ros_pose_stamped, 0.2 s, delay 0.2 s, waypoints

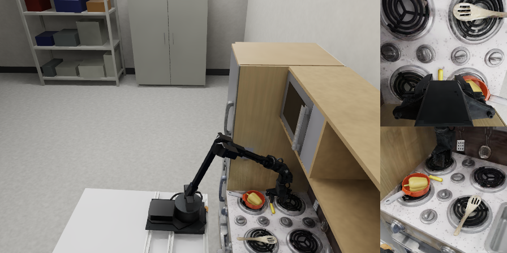R 359 65 113, 0 0 -100, -100 -6 0, 37. Camera 36 -755 970, -3 85 -53, 100 4 0
pose: {position: {x: 0.3594, y: 0.0654, z: 0.1132}, orientation: {x: -0.728, y: 0.686, z: 0.001, w: 0.000}}
gripper: {position: 0.0374}

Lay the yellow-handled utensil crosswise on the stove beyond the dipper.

pose: {position: {x: 0.3577, y: 0.0505, z: 0.1244}, orientation: {x: -0.719, y: 0.695, z: -0.004, w: -0.003}}
gripper: {position: 0.0386}
